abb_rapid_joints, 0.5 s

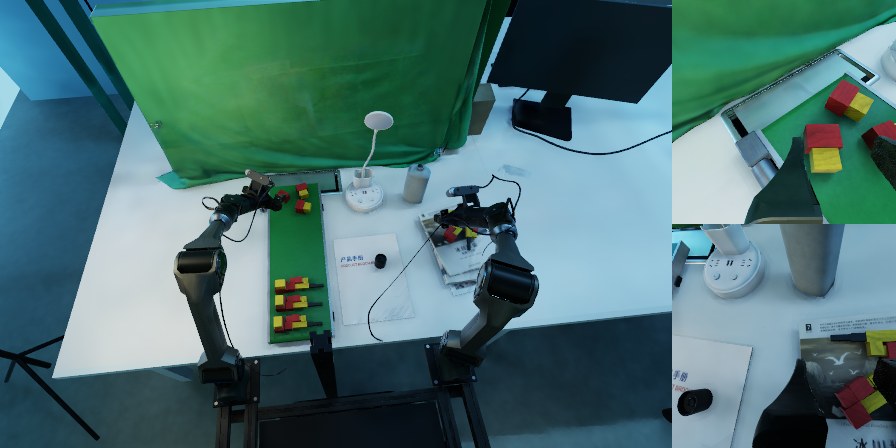R joints -24 95 -60 45 43 -62, 391 -355 125, 56 27 -78, 19 -96 -20, 60. L joints -6 119 -85 -67 28 88, 546 179 101, 65 -47 -60, -59 -81 0, 61. Camera -173 15 1040, 53 -3 -85, -8 -100 -2
T_ROB_R: MoveAbsJ [-23.9,94.7,-59.7,45.5,43.0,-61.9], vmax, fine, tool0;
T_ROB_R: g_MoveTo 60.1;
T_ROB_L: MoveAbsJ [-5.7,118.6,-84.9,-67.2,28.1,88.2], vmax, fine, tool0;
T_ROB_L: g_MoveTo 61.1;

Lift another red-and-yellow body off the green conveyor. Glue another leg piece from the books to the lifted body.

T_ROB_R: MoveAbsJ [4.5,102.5,-73.1,30.8,51.9,-53.3], vmax, fine, tool0;
T_ROB_R: g_MoveTo 60.6;
T_ROB_L: g_MoveTo 61.9;
